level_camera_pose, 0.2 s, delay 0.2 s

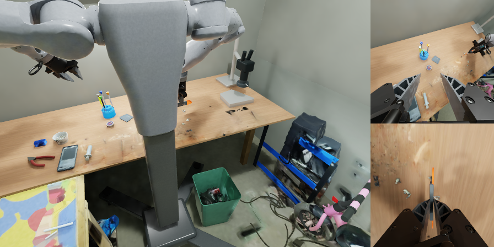R -33 635 1043, 0 100 1, -42 -1 91, 5. L -492 392 845, 24 85 46, 97 -23 -7, 45. Camera 707, -1 60 80, 100 1 0
R492659511500600501458499591005 L377598461524585546597477493045

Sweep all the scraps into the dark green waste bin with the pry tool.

R484665519500600500458500591000 L377598461524585546597477493046
